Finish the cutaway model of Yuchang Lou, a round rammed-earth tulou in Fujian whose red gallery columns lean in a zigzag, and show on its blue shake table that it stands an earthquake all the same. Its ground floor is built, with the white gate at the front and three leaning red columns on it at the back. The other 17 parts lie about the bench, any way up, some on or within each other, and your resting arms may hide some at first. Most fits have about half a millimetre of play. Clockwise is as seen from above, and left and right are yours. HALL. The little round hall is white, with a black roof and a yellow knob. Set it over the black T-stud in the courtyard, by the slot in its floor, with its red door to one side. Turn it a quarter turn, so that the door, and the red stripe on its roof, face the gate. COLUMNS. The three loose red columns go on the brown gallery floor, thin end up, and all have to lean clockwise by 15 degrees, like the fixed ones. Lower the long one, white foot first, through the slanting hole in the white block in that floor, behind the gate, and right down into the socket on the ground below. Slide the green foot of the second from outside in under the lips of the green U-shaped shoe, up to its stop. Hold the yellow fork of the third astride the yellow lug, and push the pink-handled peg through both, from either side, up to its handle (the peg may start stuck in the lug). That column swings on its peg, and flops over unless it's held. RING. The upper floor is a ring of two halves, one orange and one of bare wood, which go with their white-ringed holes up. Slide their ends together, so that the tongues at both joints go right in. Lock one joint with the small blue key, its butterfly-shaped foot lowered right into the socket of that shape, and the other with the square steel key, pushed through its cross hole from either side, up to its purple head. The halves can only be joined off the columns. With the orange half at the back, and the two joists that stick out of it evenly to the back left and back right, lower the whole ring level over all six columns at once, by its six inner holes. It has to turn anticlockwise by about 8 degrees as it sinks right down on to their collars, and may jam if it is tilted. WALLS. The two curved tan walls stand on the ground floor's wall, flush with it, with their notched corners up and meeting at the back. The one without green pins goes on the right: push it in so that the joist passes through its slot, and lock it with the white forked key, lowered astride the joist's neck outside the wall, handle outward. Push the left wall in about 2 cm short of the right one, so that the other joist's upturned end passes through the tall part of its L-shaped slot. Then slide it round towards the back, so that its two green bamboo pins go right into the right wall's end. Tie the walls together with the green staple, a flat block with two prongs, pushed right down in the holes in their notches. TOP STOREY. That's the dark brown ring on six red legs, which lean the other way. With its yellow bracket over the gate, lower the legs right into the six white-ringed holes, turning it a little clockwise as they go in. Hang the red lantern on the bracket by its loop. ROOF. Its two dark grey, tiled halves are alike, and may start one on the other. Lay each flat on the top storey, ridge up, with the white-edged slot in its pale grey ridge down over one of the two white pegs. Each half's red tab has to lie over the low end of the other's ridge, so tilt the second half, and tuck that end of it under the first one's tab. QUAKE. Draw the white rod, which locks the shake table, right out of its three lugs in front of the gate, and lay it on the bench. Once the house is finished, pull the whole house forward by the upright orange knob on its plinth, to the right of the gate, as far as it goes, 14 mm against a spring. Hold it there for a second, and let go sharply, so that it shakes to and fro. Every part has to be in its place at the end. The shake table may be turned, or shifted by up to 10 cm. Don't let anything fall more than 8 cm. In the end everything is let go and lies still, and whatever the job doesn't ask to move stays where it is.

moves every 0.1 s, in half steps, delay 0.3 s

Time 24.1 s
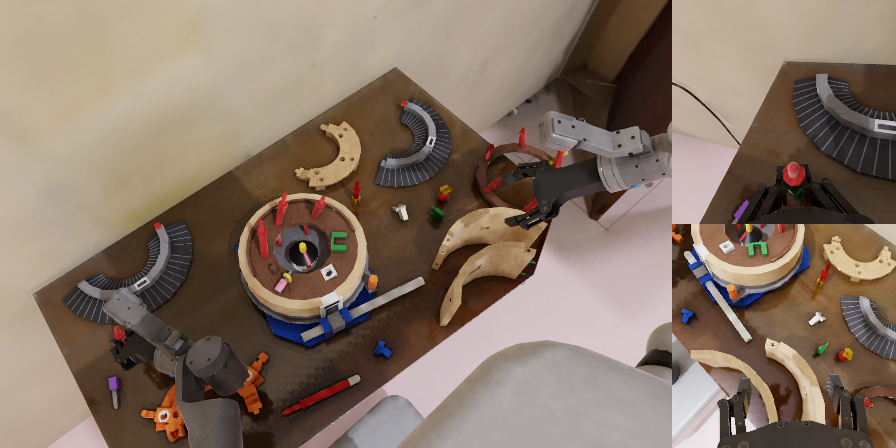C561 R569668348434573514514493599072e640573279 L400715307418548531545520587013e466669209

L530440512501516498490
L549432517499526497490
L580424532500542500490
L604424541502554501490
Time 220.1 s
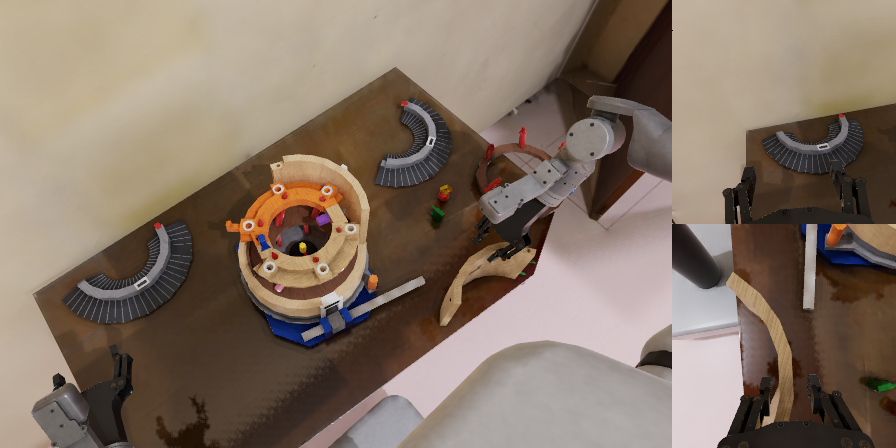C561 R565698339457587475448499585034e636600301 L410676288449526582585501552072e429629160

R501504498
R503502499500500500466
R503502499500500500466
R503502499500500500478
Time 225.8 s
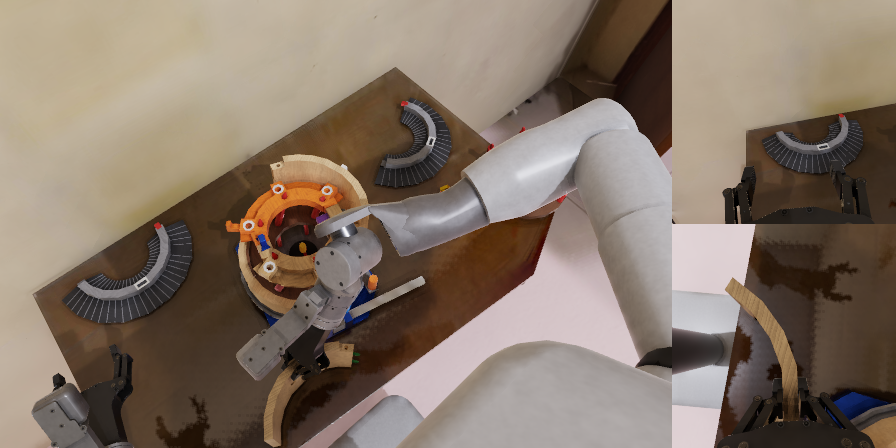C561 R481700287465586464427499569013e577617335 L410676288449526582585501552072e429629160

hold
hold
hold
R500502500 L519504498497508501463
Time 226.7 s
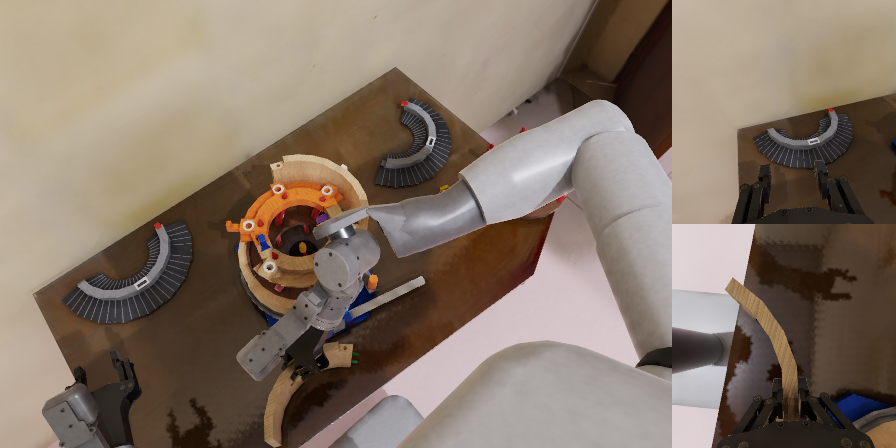C561 R481701287465586463427499568013e576617335 L415677288456528585589503544040e428626159

R512468512 L604518486467574504500
R515454519 L599514488467576504500
R525450526496504503540 L595512492469572505500
R536456526492506503540 L594512494471566504500
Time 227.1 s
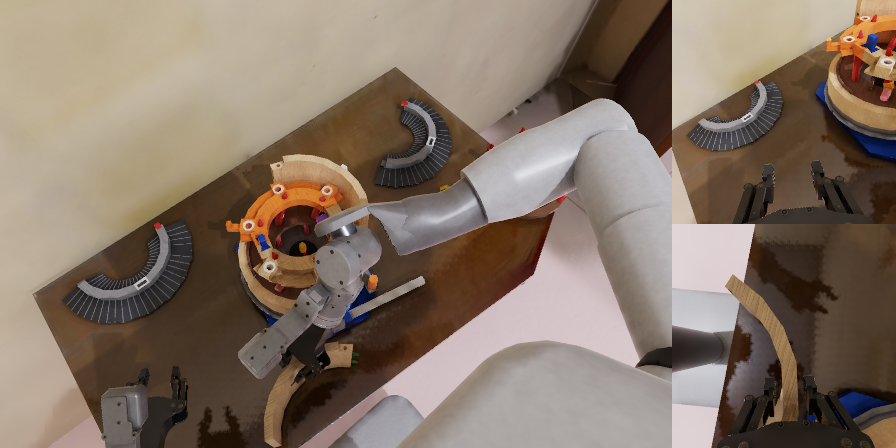C561 R482700288466586463427500568027e578616335 L438683285496546589600508501036e427618156

R560474531480518506534 L593512500479554503500
R577488535468528511515 L584516505483542503500
R598510550462550515505e656492433 L573522509488530501500e498558555
R610518557456566517500e654478416 L559524515493520501500e503554548
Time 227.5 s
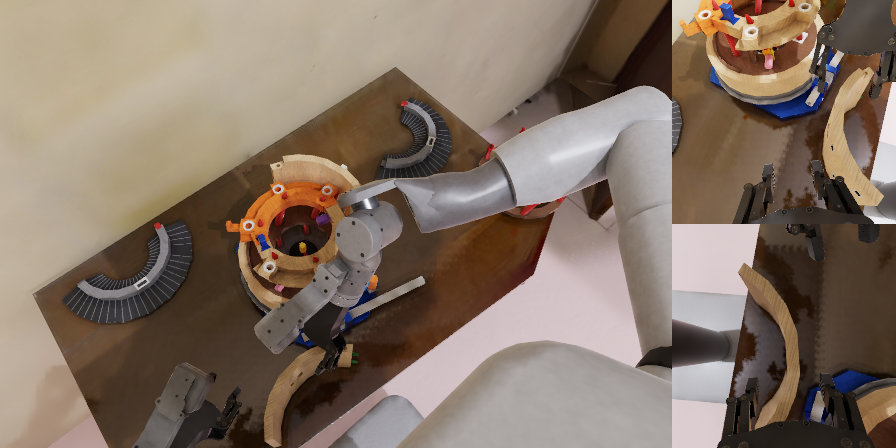C561 R489692293463584460429502571063e589612334 L460687282536565567586505449036e425621162

R621520572466576515500 L541524516495510497500
R618516586479580512500 L527524513496506498500
R620500587489572508500 L509514509
R619492584498562504500 L503504504
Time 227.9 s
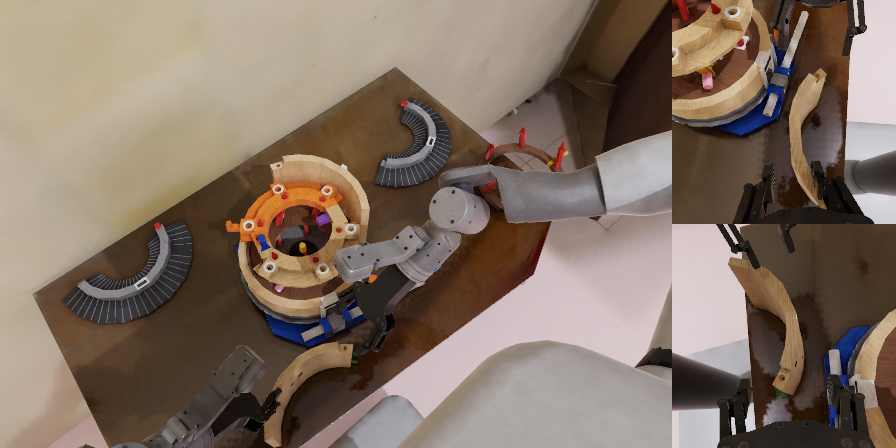C561 R507692304436565459459516590072e616607322 L474692284547571553574501433036e424631172

R616478582506552501500
R616472578512546499500
R610462575514540498500e511416450
R607458569515534496500e500420458
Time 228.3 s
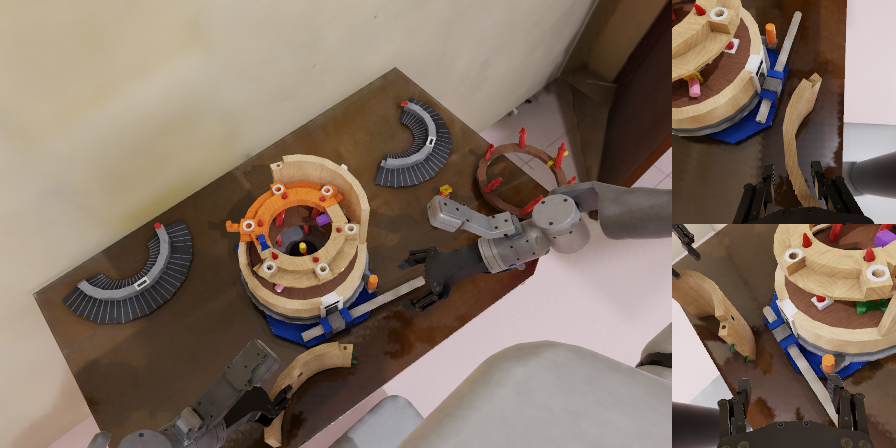C561 R530691323419558493506520598072e632592307 L477694285548571551573500431036e424634175

R594460559513526495500
R582462551513522495500
R566466543511518496500
R557468539510514498500
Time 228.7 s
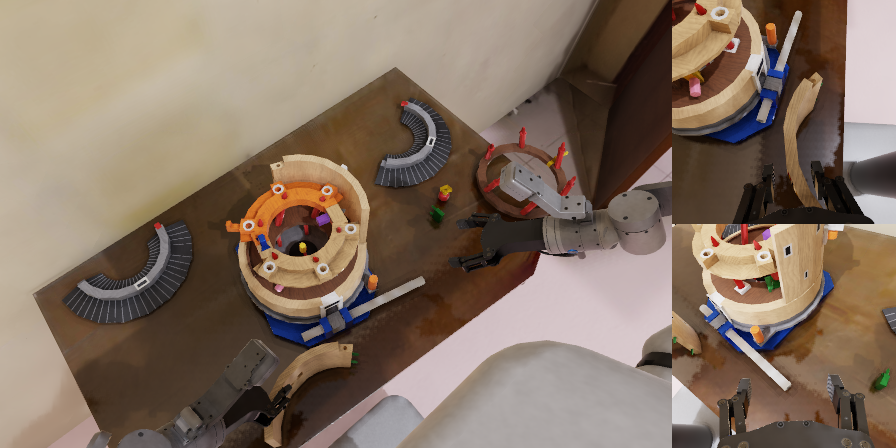C561 R552683339422558521533509594072e635577297 L476694285548571551573500431036e424634175

R542474529508510497500e492472489
R533480525505508498500e491476496
R514490511
R505496504
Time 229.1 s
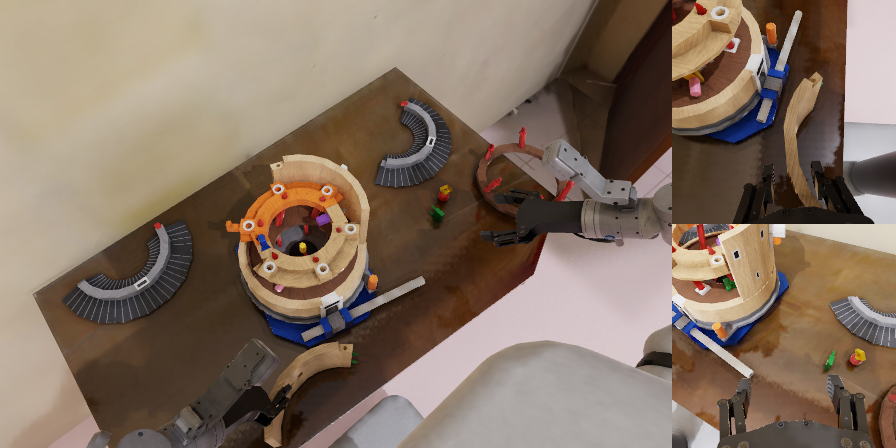C561 R565677347426558535543501590072e635569290 L476694285548571551573500431036e424634175

hold
hold
hold
hold
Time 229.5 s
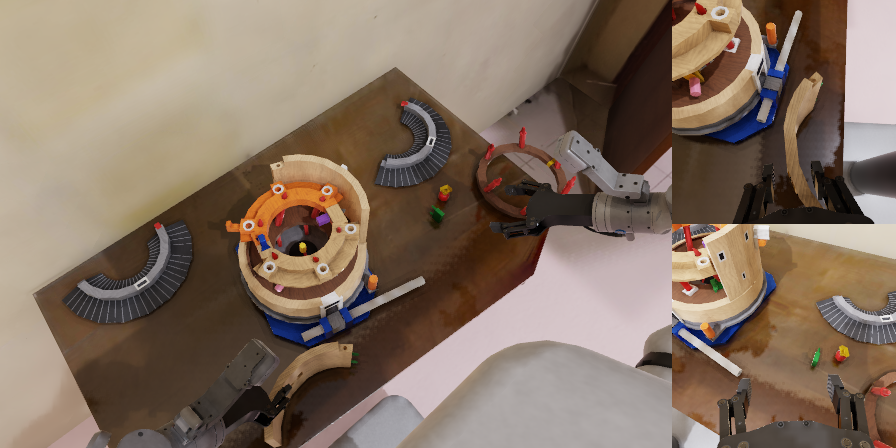C561 R568675349427558537546500589072e634567290 L476694285548571551573500431036e424634175

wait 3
L508510506
L514520513
L520528519
L521532521
L519526516
L514520511
L506510505
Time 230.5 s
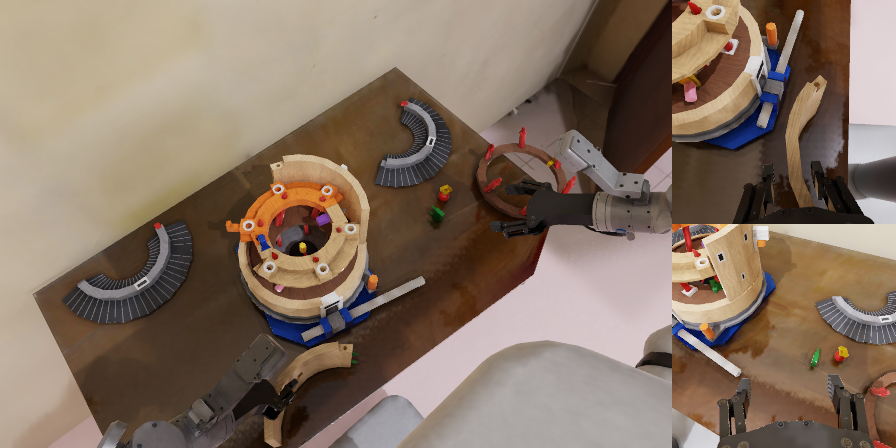C561 R568675349427558537546500589072e634567290 L479698288548571551573500431036e425637178

L503504499
L501502498501498498464
L500502500501498498464
L498502499500500500477
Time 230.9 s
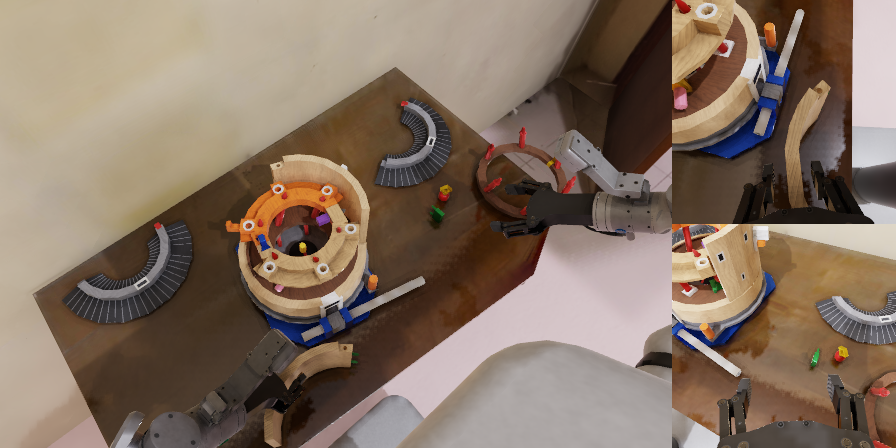C561 R568675349427558537546500589072e634567290 L481701290548571551572500431036e426640181

L498500499502500501489
L498500499500500500489
L498500499500498500489
L500488500
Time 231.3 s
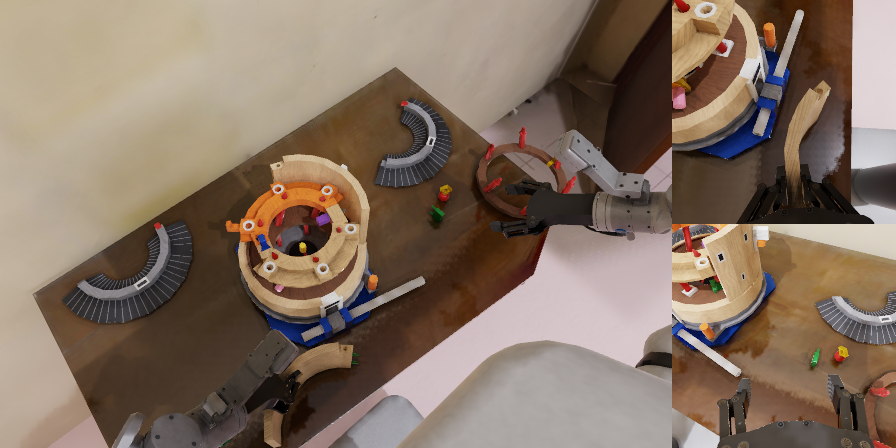C561 R568675349427558537546500589072e634567290 L482701290549571551573500431013e427640181

L500476500
L502466501
L500460504
L503474504
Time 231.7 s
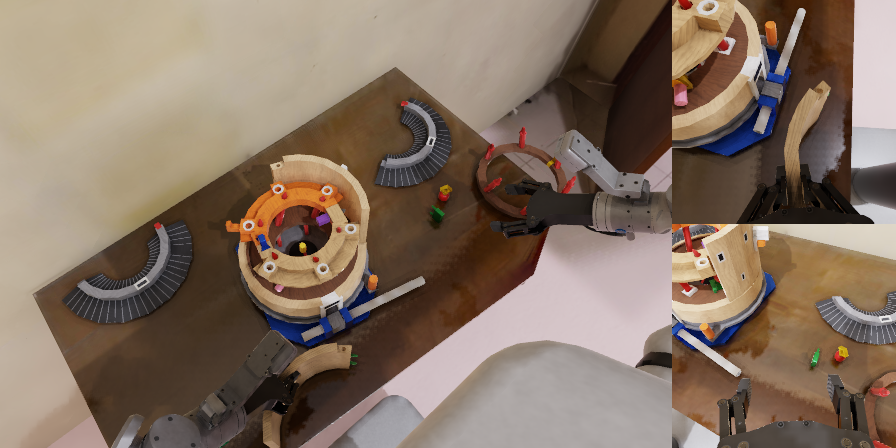C561 R568675349427558537546500589072e634567290 L481701290548571551573499432013e426640181

L503486504
L504494502
L504494502
L502494501
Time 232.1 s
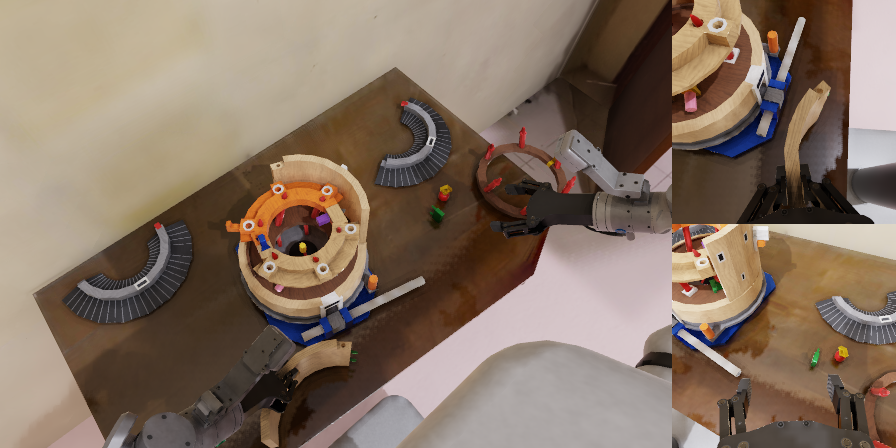C561 R568675349427558537546500589072e634567290 L481696290548571552574500432013e426639180

L502496501
hold
hold
hold
R497510505507490495461 L488486501497504501490
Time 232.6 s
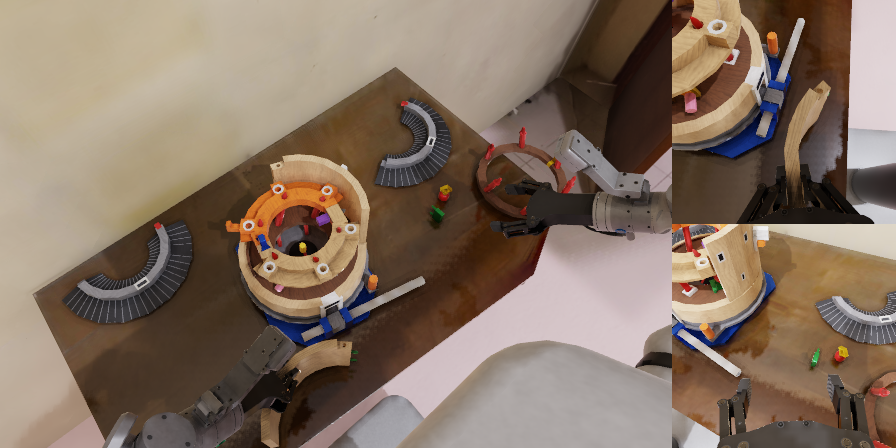C561 R568675349427558537546500589072e634567290 L481696290548571552573500432013e426639180

R496518509514480489461 L476474499497506501490
R494530517525470481472 L446460501496502505490
R492540521530460475491 L428454498492498507490
R488546525537448469500 L407456504496484513490
R490550531544442464500 L397464506499472515490
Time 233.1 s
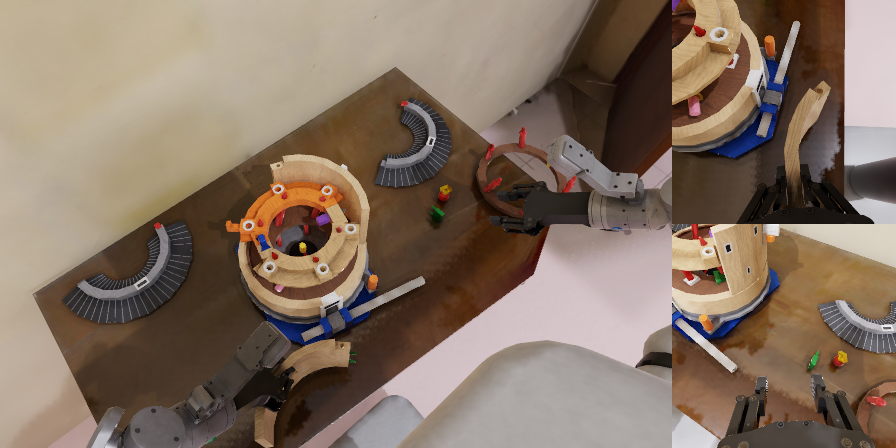C561 R567677350427559534536490593038e634569292 L479692289550572549571499430013e424636181

R490548531547438463500 L396474518505464513490
R489544528548436461500 L395482534509458513490
R489540528550436462500 L400486545509460509490
R488536525549436464500e489522528 L407486555508464506490
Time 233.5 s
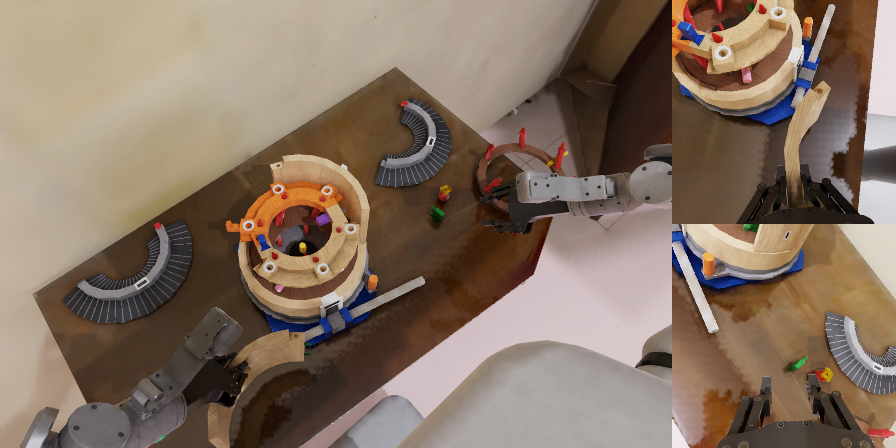C561 R565687354431568523491460591033e633576299 L461683291537576553580503440013e422630178

R488534525549438464500e489520528 L417482571509466504490
R490536522547436463500 L427480578508470502490
R486538520547436463500 L440478591507474499490
R485538522547436463500 L450476600507476499490
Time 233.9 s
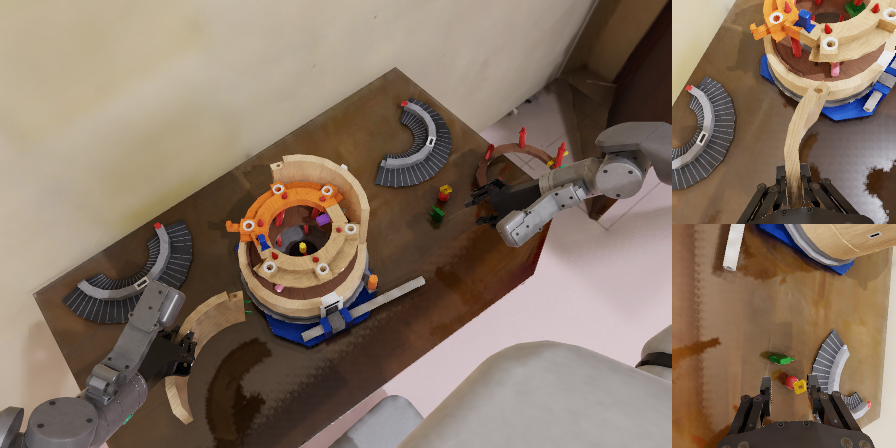C561 R563695359443580519439443554033e632582304 L441679301515574565593512464013e423633180

R482542518544436464500 L476478604508480497490
R481542520543438465500 L492482605506482496490
R482542518539446470500 L519490598502484492490
R482542518535454473500 L537494593501484489490
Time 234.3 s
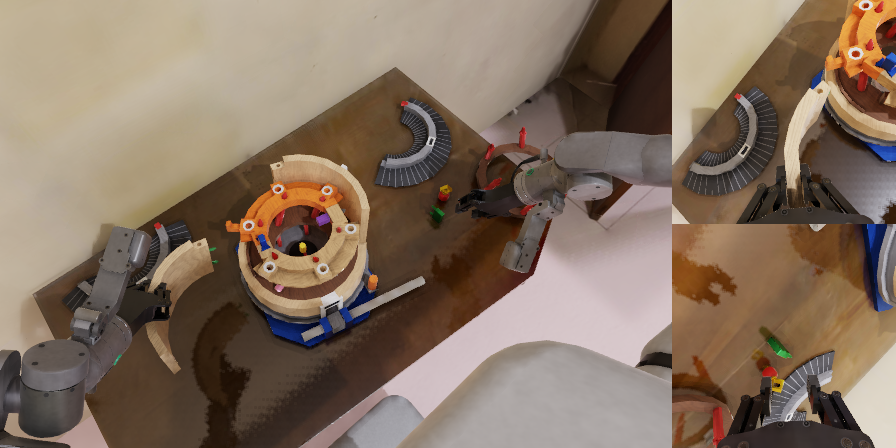C561 R562704364457587525410457497033e630588308 L430675319503571571598513483013e425640195

R486538515528462478500 L555502580500486487490
R489534514522468482500 L564508566499486484490
R495528511517476484500 L562514546498488486490e545516555
R496524505512482488500 L558518532497492488490e533510538
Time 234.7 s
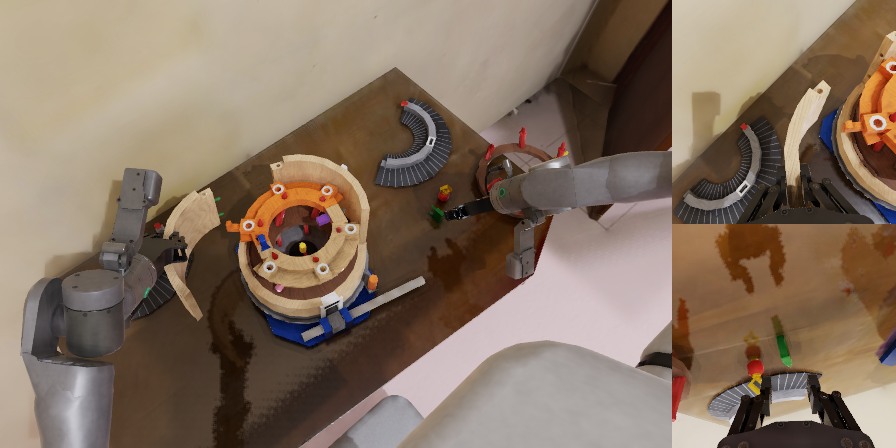C561 R559712368466587535413485453033e628597312 L434673339498569572600508495013e432646214

R498514504505490494500 L537520516497496496490
R502506501 L531520504
L517518497
L509508500e496498498
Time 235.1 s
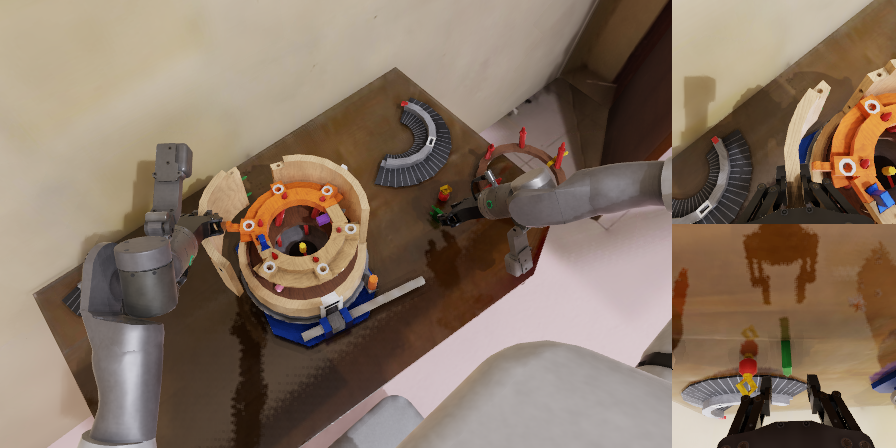C561 R557716370468586540422500438033e627602314 L445675348499570571600500502013e441649225

L502502501e492494498
hold
hold
hold
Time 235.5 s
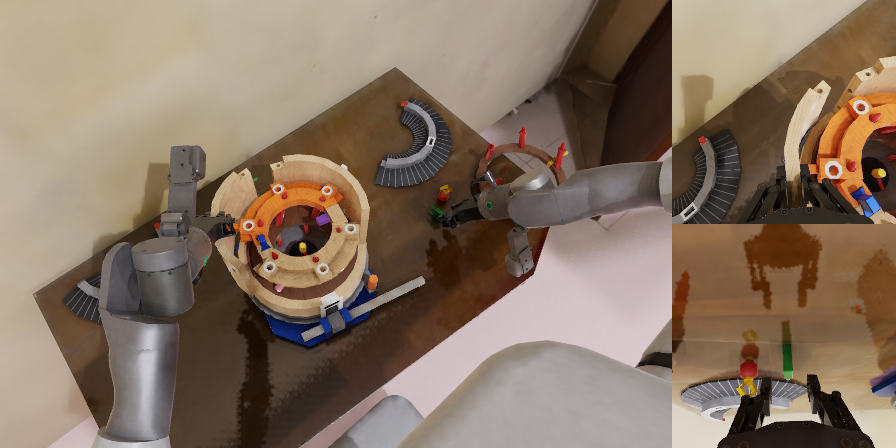C561 R557717370469587539422500437033e626603314 L449677348500570571600498502013e443650226

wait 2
L501502498498498499490
L503502499
L509502500
L510504498e486488498
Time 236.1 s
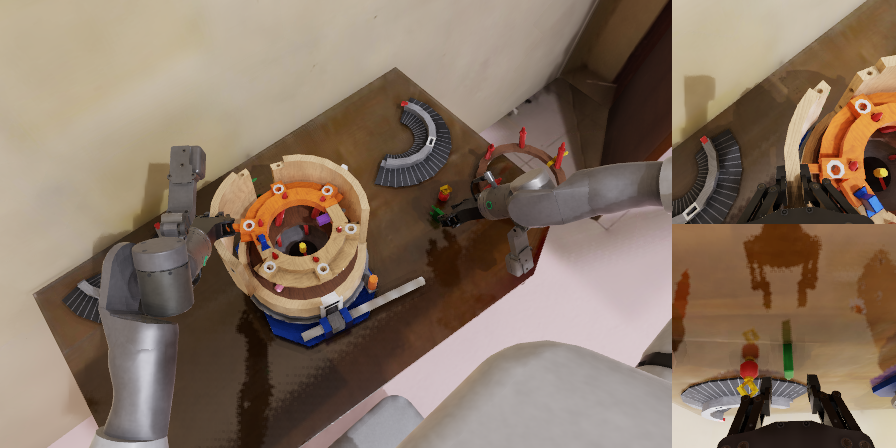C561 R558717370469586539422500437033e626603314 L448677348499570571600499502013e442650226

L510502498e481484498
L504500497
L507500499
L509500500
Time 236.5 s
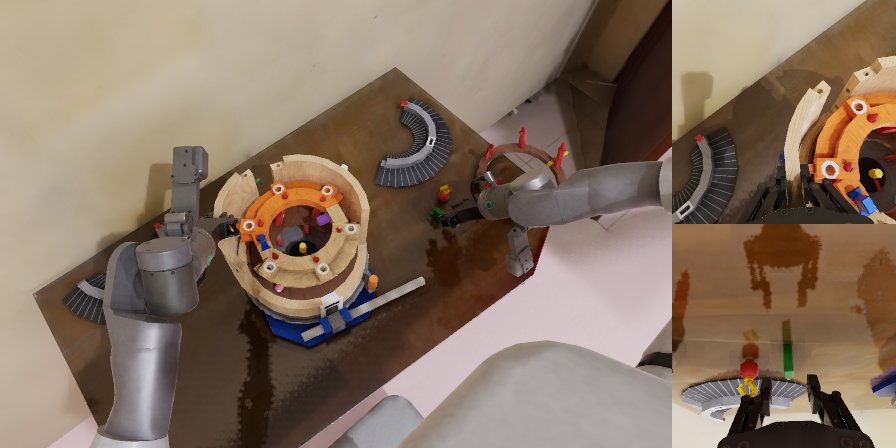C561 R557717370469586539422500437033e626603314 L450678348499571571600498503013e442650226

L507500499e487488498
L507500499e487488498
hold
hold
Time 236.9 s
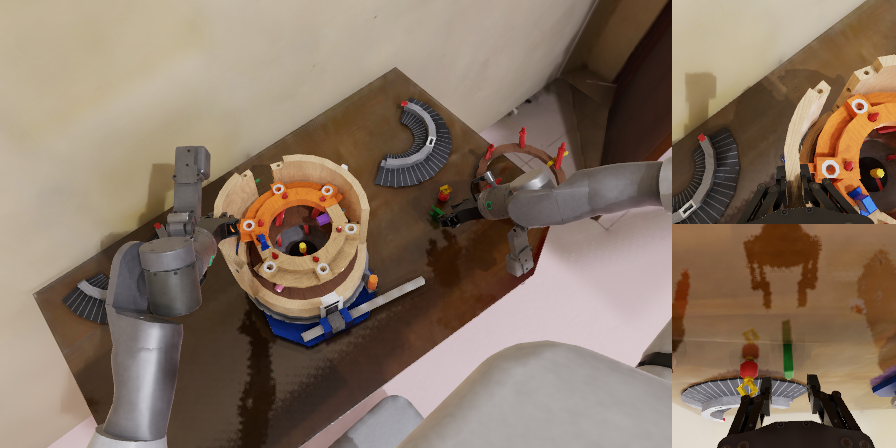C561 R557717370469586539422500437033e626603314 L451678348499571571600498503013e441649226

hold
hold
hold
L504500500
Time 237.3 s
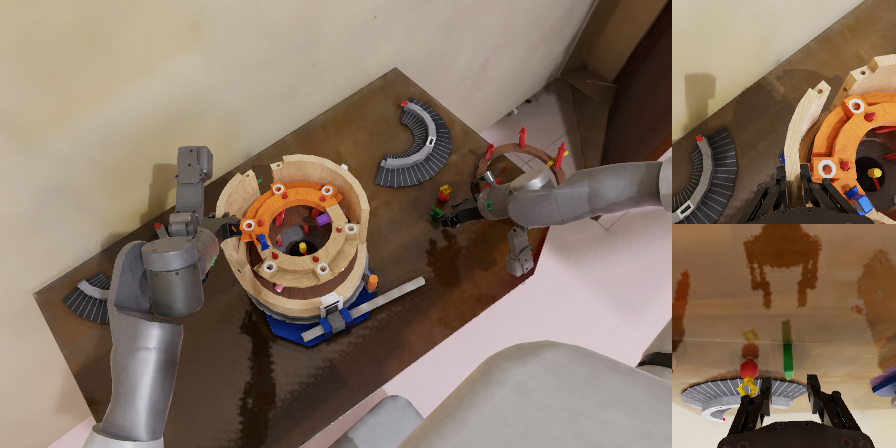C561 R557717370469586539422500437033e626603314 L451678348499571571600499503013e439647226

L509500500501500498490
L512500499
L513500500e485484499
L513500500e479480501
L504500500
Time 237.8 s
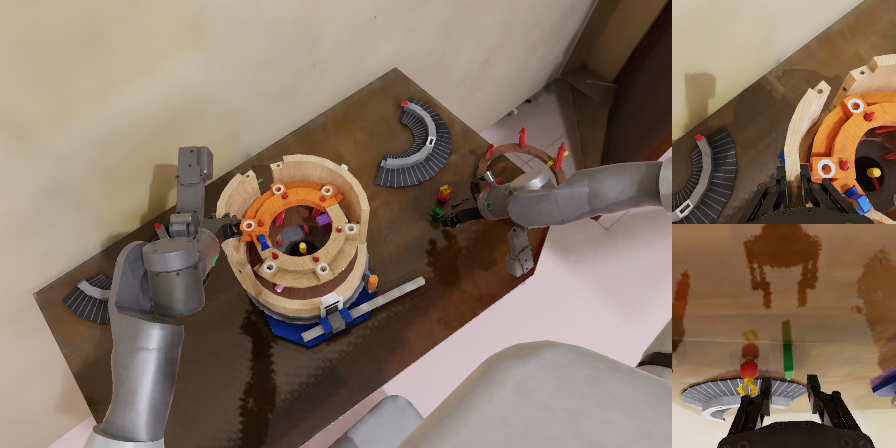C561 R557717370469586539422500437033e626603314 L451678347499571571600499503013e439647225

L504500500
L509500500
L513502500e488486503
L513502500499502502490e485482504
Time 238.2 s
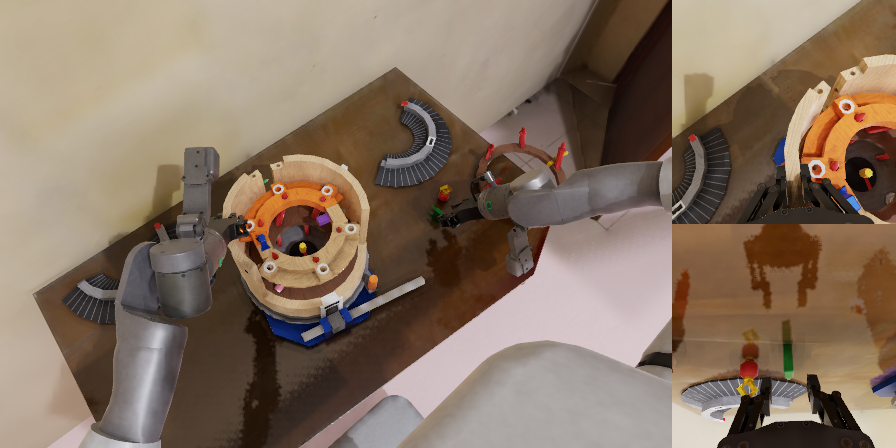C561 R557717370469586539422500437033e626603314 L454678347499571571600498503013e437645225

L506500501
L504500500
hold
hold
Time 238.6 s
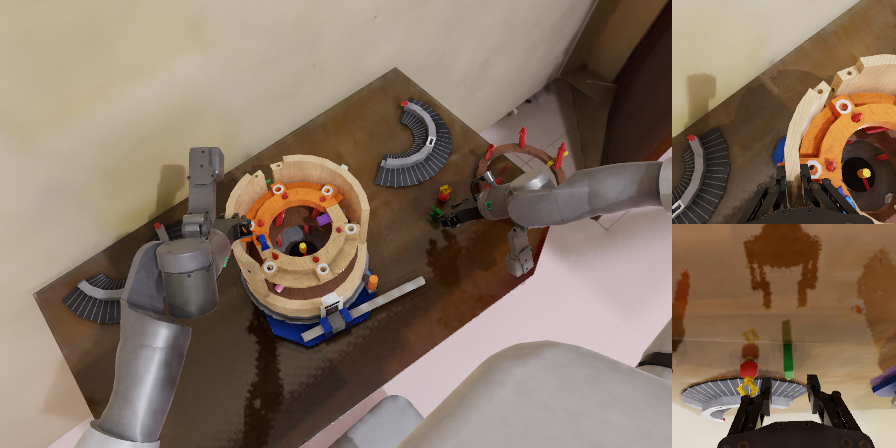C561 R557717370469586539422500437033e626603314 L455678347498571571600499503013e436644226

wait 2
L500502500503500499490
L501502503503504499490
L502502505e482478500
L501502507500506500490e480472504
L501502507500508500490
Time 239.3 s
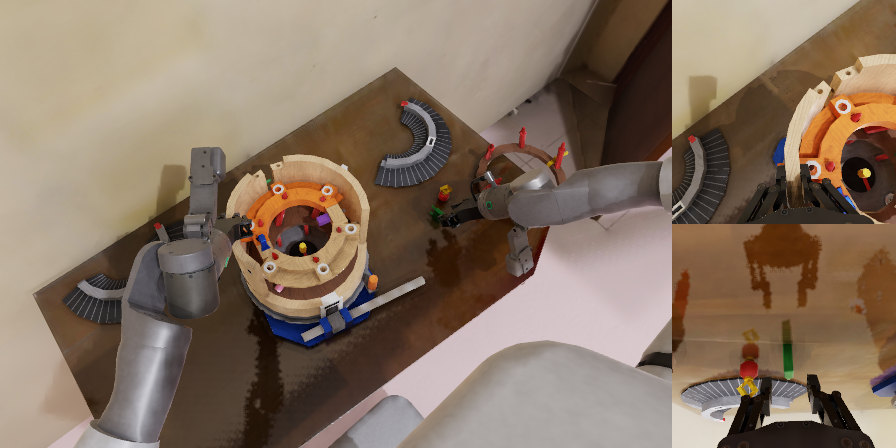C561 R557717370469586539422500437033e626603314 L455677347499570571600499503013e435643226

L501502507500508500490
L501502507500506500490
L501502507500506500490
L501502507501506498490e488478506
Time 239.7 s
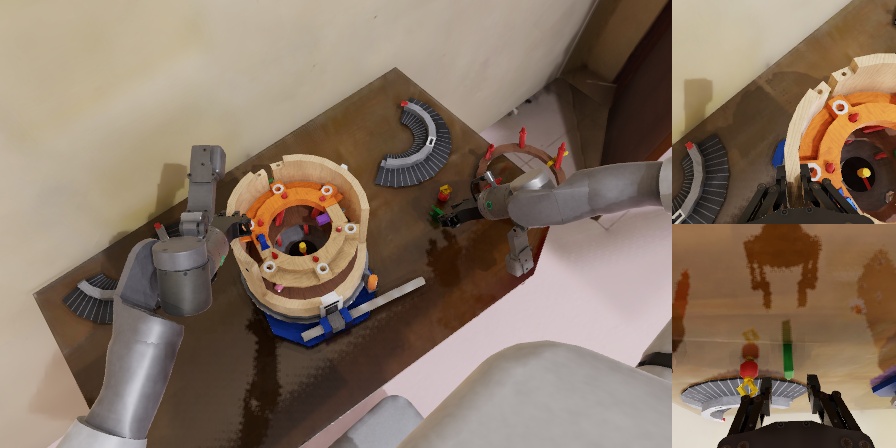C561 R557717370469586539422500437033e626603314 L455678349502570571600500498013e433639226

L500502504e489482504
hold
hold
hold
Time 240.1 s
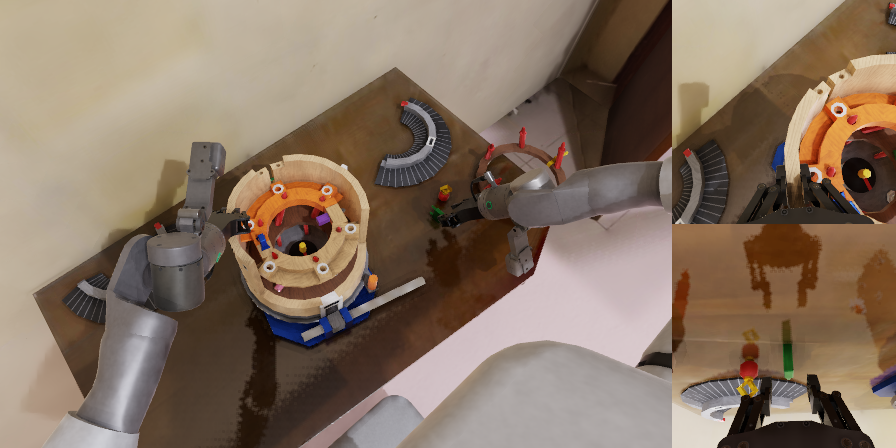C561 R557717370469586539422500437033e626603314 L455678350504570571600499494013e431636227

L500502504500504500490
L501500507500506500490
L503500508500506500490
L502502510500508500490
L502502510
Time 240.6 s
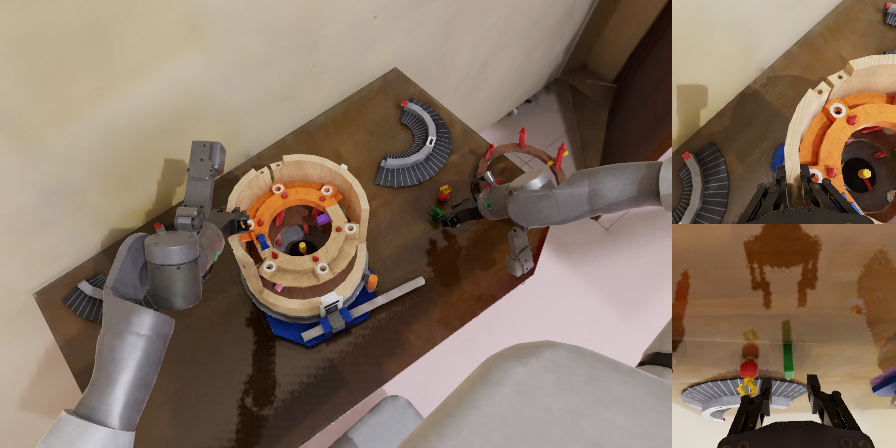C561 R557717370469586539422500437033e626603314 L455678351506570571600499492013e430635227

L503500508
L503500504
hold
hold
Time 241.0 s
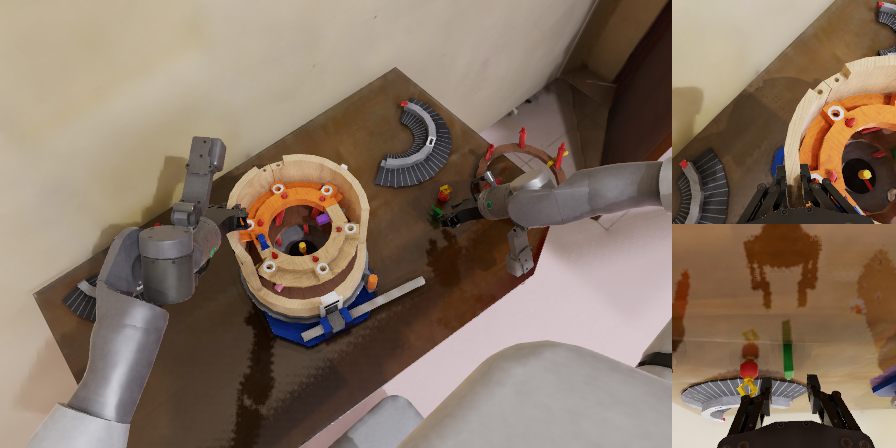C561 R557717370469586539422500437033e626603314 L455678352509570571599499488013e430633229

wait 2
L503502504500504500490
L502502505503510499490
L502500505503506499490
L499500502
hold
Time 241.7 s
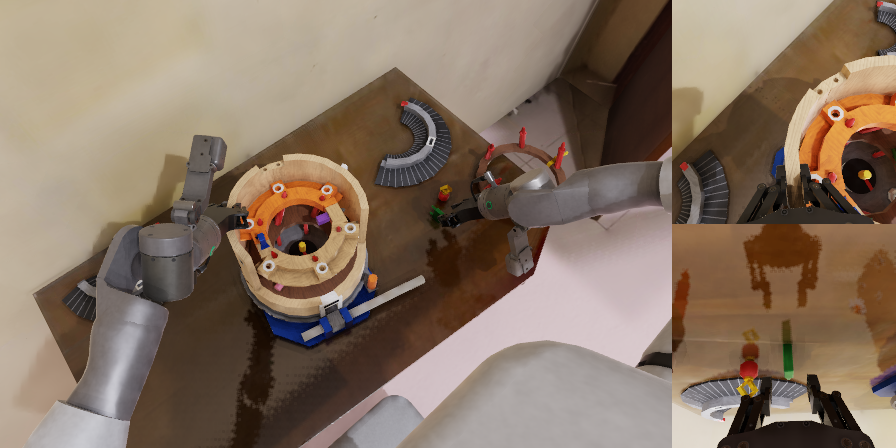C561 R557717370469586539422500437033e626603314 L455678353510570571599499486013e430632229

hold
R496514505
R491526509502502501500
R489534513
R490538515
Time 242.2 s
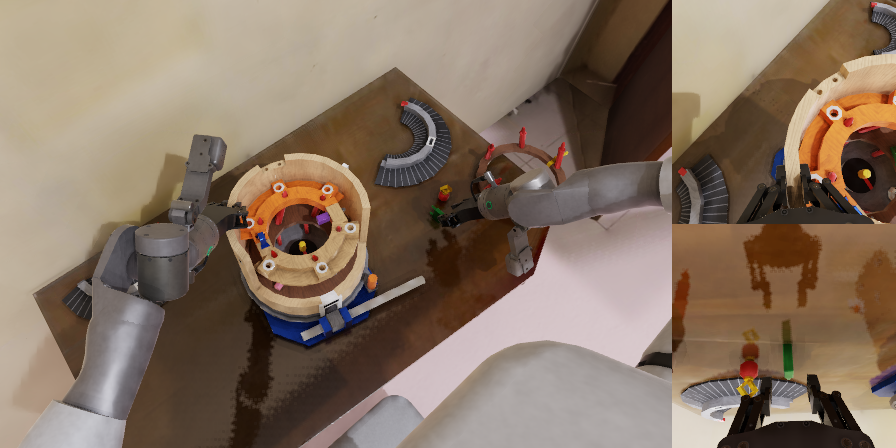C561 R557717371469586539422500437033e626603314 L455677353512569571599499484013e429631229

R491532514
R493524510
R497512505
R500504500
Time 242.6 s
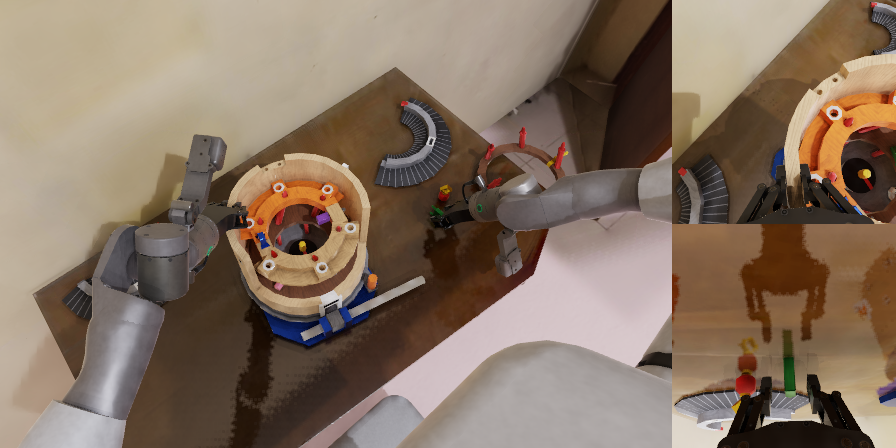C561 R555723373469586540422500438033e624609316 L455677353512569571599499484013e429631229

R501500498498500499467
R501500498498500499467
R500500500500500500480
R500500500500500500492
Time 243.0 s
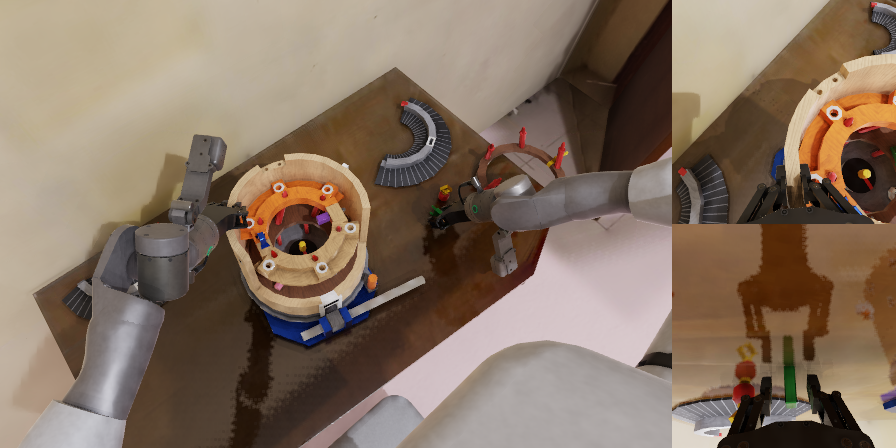C561 R554726374469586540422500438027e623612316 L455677353512569571599499484013e429631229

R500500500500500500492
R500500500500500500492
R500488500
R500476500
R500468500
R497466501
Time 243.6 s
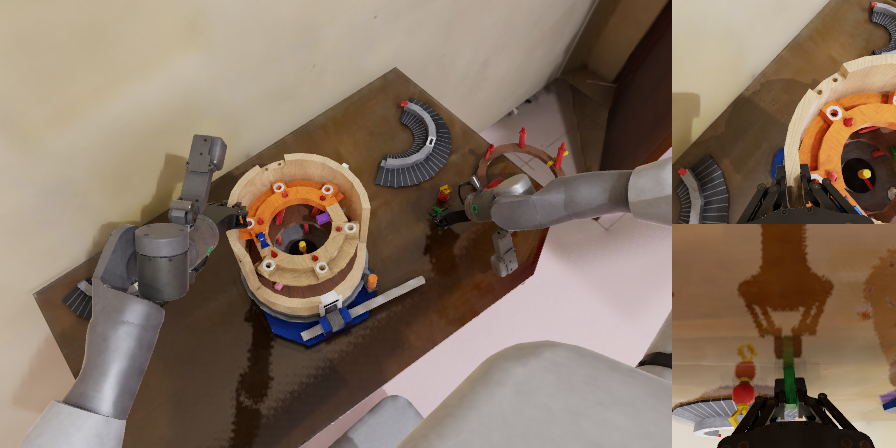C561 R554725374469586540422500438010e623611316 L455677353512569571599499484013e429631229

R497478501
R497490501
hold
hold
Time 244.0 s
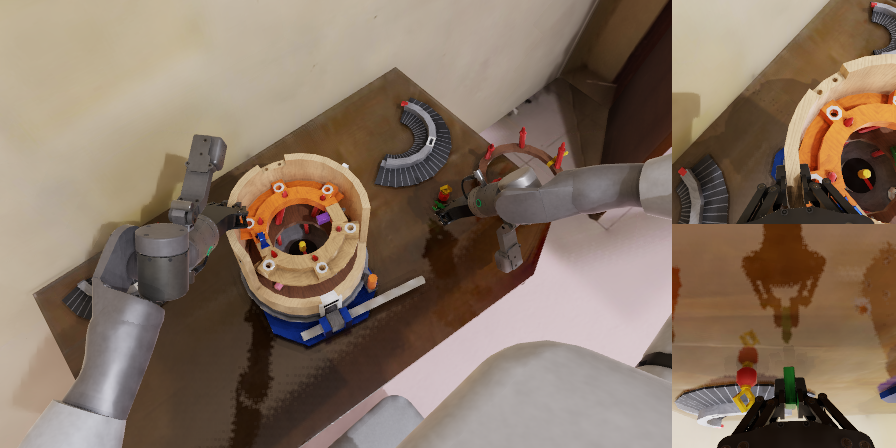C561 R555720374469586540422500438010e624608316 L455677353512569571599499484013e429631229

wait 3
R499482497499506502492 L500500500500500500516
R497462496496512503491 L500500500500500500516
R493438492489528508491 L499494497500500500513
R489422486483542512491 L495488491
R483408481475556515491 L491472482
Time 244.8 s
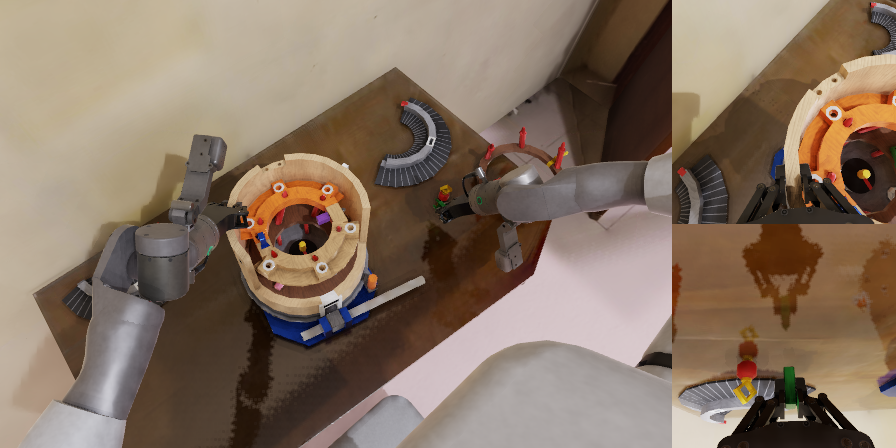C561 R555717374470587540419499441010e625606315 L456677353512569571599499484019e429631229

R479400479467566517492 L486458478
R472398480462568519492 L480452468501496503540
R470398483460568518492 L473454458504494502540
R466402483456566521492 L458474440510488503533
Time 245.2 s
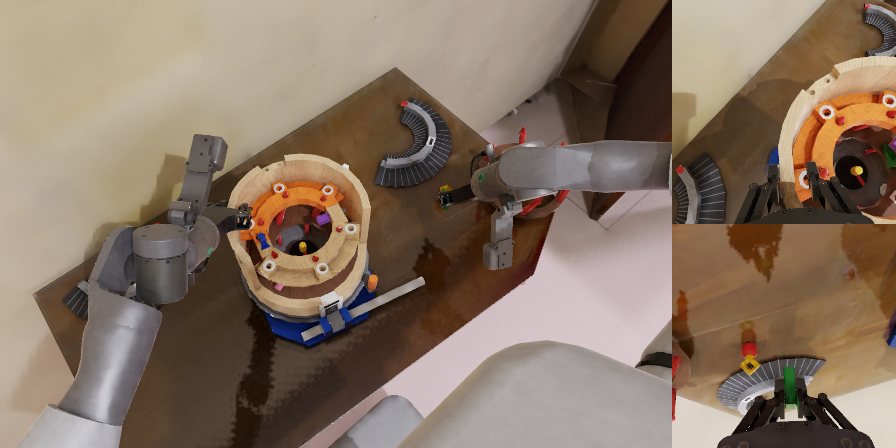C561 R553702369476591534404484476010e627599313 L457674351513569571599498484027e428631227

R465408485451564523492 L444492422511484505514e469510403
R463416489446560525492 L431512404515474505505e477518373
R456422490443556526492 L418518394523466507500
R450430494441550531492 L417532382526460506500
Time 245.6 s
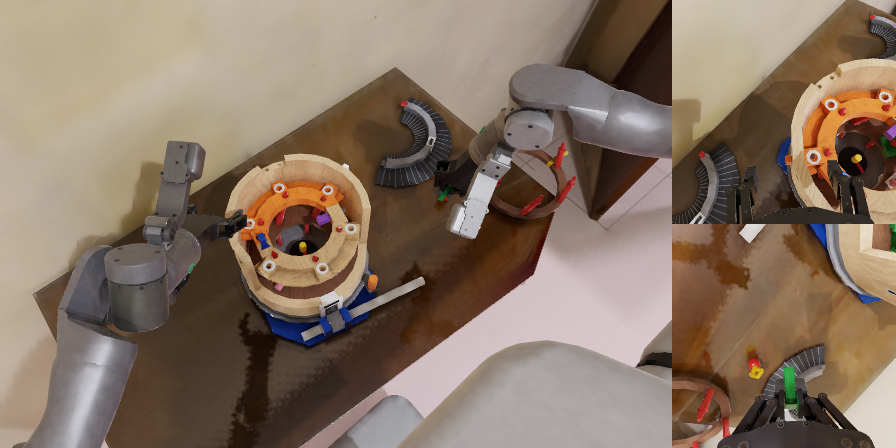C561 R547683362476596512409473532010e628597313 L451666341508566575599500490070e424632216

R444438493438546537492 L418534380528456507500
R439452497442536541492 L424536381528458507500
R434462499446528543492 L425536384525460508500
R421476502454520540492e468560520 L434534397518468504500e524488414
